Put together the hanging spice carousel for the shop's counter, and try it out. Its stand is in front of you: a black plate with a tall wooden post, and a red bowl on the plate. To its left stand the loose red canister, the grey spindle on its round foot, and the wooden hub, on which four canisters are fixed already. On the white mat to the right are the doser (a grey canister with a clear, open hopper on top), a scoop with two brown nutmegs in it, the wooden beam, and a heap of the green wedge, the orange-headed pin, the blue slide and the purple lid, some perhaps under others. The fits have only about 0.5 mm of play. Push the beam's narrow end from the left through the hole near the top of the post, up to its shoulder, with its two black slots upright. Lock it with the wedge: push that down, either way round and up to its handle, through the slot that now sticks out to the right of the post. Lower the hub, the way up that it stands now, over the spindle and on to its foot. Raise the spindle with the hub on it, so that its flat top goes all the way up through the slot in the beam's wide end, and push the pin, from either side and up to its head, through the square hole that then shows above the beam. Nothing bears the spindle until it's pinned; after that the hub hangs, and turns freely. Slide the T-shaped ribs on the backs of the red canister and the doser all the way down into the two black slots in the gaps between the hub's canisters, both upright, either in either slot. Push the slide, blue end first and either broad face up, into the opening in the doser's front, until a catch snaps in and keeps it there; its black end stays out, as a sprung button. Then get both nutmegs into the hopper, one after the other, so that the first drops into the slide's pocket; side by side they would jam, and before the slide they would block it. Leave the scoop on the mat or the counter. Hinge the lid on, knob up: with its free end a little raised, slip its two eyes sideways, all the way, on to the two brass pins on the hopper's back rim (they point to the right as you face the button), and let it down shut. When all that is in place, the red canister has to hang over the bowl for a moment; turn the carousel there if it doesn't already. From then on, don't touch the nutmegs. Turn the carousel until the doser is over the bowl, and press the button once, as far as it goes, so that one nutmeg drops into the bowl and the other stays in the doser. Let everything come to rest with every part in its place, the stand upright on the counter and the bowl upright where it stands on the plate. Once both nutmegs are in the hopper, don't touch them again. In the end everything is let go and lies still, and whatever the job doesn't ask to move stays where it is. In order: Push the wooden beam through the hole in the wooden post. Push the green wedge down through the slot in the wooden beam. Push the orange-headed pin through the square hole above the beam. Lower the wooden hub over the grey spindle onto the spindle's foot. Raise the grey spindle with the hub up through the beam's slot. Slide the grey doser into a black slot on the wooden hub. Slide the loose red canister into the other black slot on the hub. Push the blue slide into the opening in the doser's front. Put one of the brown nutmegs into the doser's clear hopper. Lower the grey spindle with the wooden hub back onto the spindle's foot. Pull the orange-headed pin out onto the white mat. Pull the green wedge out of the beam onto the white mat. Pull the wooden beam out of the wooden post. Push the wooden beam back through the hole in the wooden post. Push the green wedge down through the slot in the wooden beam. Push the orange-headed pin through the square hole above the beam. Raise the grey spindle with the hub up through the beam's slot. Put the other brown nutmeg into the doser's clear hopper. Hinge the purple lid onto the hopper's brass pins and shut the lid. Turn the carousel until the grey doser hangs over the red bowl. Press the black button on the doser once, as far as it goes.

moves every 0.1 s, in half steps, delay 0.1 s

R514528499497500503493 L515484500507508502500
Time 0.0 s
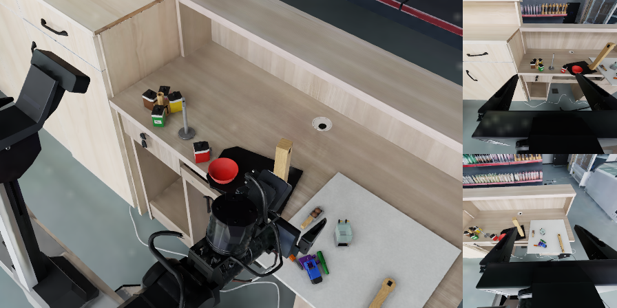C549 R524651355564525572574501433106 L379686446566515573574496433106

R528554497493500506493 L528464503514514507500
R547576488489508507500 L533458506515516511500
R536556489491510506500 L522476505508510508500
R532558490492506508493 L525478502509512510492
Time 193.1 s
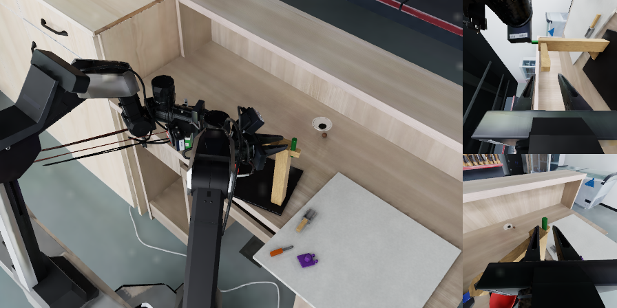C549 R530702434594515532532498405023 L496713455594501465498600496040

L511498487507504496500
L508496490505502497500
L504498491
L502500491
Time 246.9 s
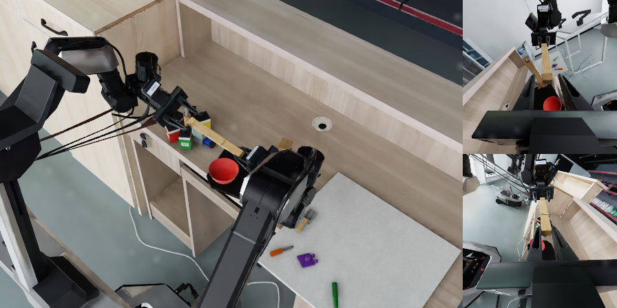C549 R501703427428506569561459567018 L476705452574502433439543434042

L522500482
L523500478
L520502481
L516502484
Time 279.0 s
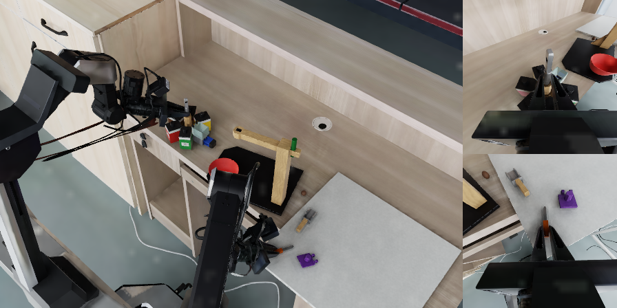C549 R528763396576558528536499407009 L467744503595530512513500401012

R468398537502480500491 L506390484502510500490
R451392562508470500491 L519358477506518492490
R449408560508470500491 L531370467513524486490
R455420552506474500491 L535408458517528485490
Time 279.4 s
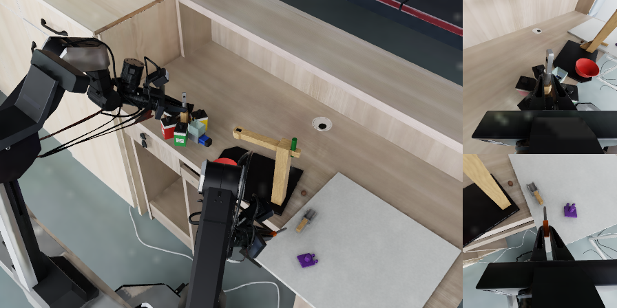C549 R521747403571558540550498413009 L467729497594533503505494400012

R460430545506478500491 L530450453510528491490
R460430547506478499491 L529464450509528494490
R459430549506476499491 L532458453512530491490
R462434545506478500491 L531452457512528489490
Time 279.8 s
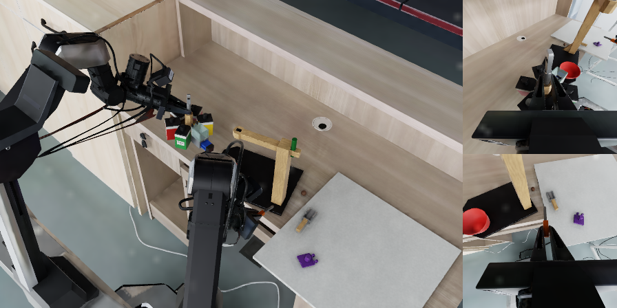C549 R514737410564559550563498422009 L471729486593534485487493401012

R461434543506480500491 L530456455510528489490
R460432545506478500491 L531460451510530489490
R463436542506478500491 L530462455510528489490
R463434540506480500491 L532464453509528487490
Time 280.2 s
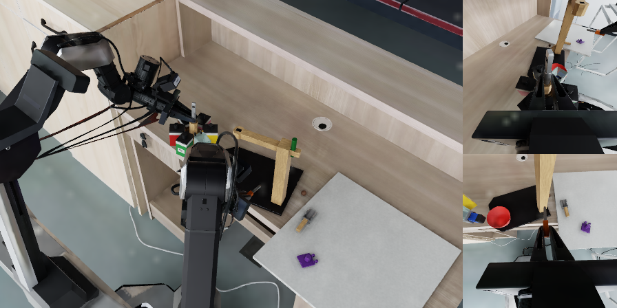C549 R507727417556558559573499432009 L475727476589533469470493405012

R461434541504478499491 L531466449509530487490
R462438538506480500491 L527468452508528490490
R465436540506482500491 L531466449508530490490
R463436542504478499491 L533464444507534488490
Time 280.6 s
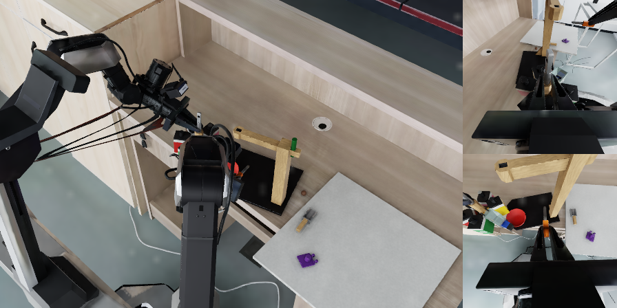C549 R501719424548559565582498442009 L479727466583533454453494412012

R468444537506482500491 L530464455505528488490
R472446536506484500491 L544472462505518488490
R472452536502484501491 L554478468505512488490
R479460530504488501491 L546478476506510490490
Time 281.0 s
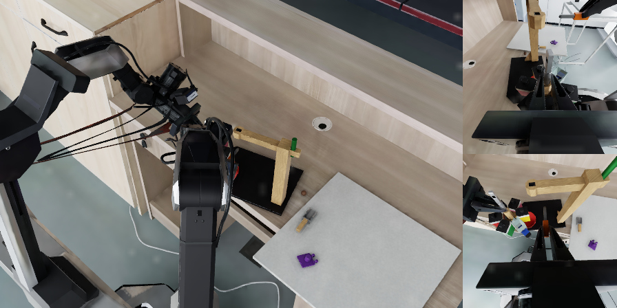C549 R496711430540558570587499451009 L484727459577532444443494418012

R494476526504494499491 L540480480504506491490
R501494522 L539480492506502490490
R506498523 L540480494505502488490
R505504513 L527474493503504489490
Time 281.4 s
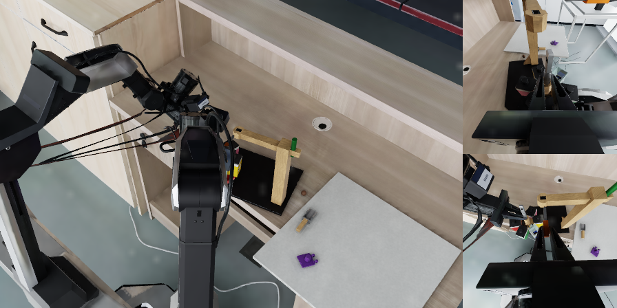C549 R495707435537557573589500455009 L491730455575533443441495419012

R504504507 L523474494504502491490
R501500504 L522474499504502491490
R501498504 L524474498503502489490
R501498504 L522474497501502489490
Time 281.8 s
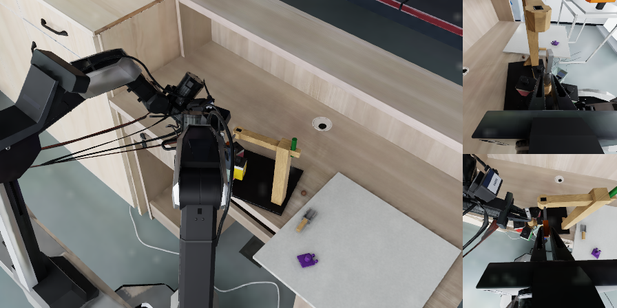C549 R496708436537557573589499455009 L494731454575532443441496420012

R501498506 L522474497502502491490
R501498504 L520472499504502491490
R501498504 L518470500503502489490
R501498504 L518468500503502489490
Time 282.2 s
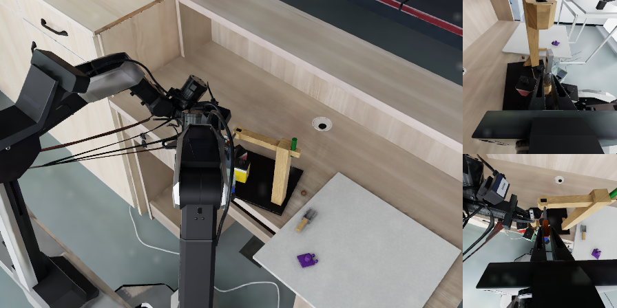C549 R496708437537557573589499455009 L496733453575532443441495420012

R501498504 L515470500504502491490
L513466501504502491490
L509466502504502491490
L509464502503502489490
